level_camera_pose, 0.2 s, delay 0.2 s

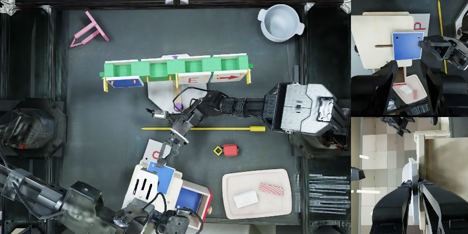R -60 746 -110, -64 -6 -77, -2 100 -6, 7. L -78 638 -154, 16 98 8, 30 -13 95, 35. Camera 862, -1 100 4, 100 1 0
R485686223436494423498600494007 L481659212516598508530487595035

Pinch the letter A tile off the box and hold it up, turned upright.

R494673215457511410474594523000 L489631226544590500511494599034
